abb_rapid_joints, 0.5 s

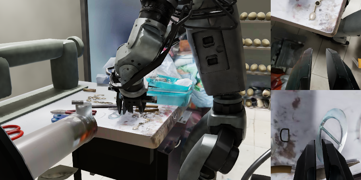R joints -82 12 71 48 11 42 50, 232 128 13, -6 31 -95, 98 20 0, 7. L joints -7 114 -78 11 -52 -60 -35, 100 288 91, 18 -56 -81, -95 -31 0, 17. Camera -154 808 311, 43 -86 -28, -90 -44 0
T_ROB_R: MoveAbsJ [-81.7,12.0,70.7,48.3,11.2,42.3,49.6], vmax, fine, tool0;
T_ROB_R: g_MoveTo 7.5;
T_ROB_L: MoveAbsJ [-7.5,114.1,-77.5,11.1,-51.7,-60.1,-35.2], vmax, fine, tool0;
T_ROB_L: g_MoveTo 16.9;

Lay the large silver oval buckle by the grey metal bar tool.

T_ROB_R: MoveAbsJ [-81.7,12.1,70.6,48.6,11.0,42.2,50.0], vmax, fine, tool0;
T_ROB_R: g_MoveTo 17.9;
T_ROB_L: g_MoveTo 17.2;
